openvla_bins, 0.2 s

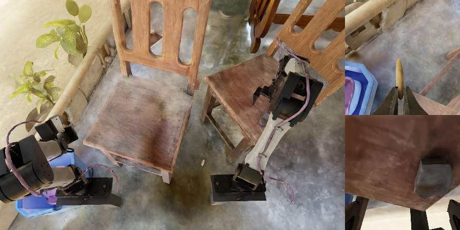R 420 -31 928, -17 66 73, 81 52 -28, 89. L -479 81 921, -25 -19 95, 87 -47 14, 5. Camera 1367, 0 -47 -88

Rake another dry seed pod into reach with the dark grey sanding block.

143 130 132 126 125 126 254 118 138 133 123 133 99 0
